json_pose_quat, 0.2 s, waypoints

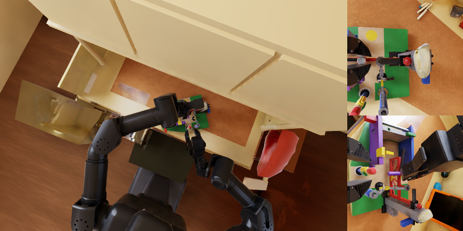R 470 -40 167, 59 39 -70, 55 -83 0, 32. L 579 19 146, 21 -29 -94, -84 -54 -2, 12. Camera 413 46 1126, 11 4 -99, 38 -93 0
{"right": {"position": [0.470, -0.040, 0.167], "rotation": [0.110, -0.884, -0.267, -0.369], "gripper": 0.032}, "left": {"position": [0.579, 0.019, 0.146], "rotation": [0.076, 0.861, -0.475, 0.163], "gripper": 0.012}}

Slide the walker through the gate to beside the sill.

{"left": {"position": [0.585, 0.022, 0.147], "rotation": [0.077, 0.844, -0.506, 0.162], "gripper": 0.000}}
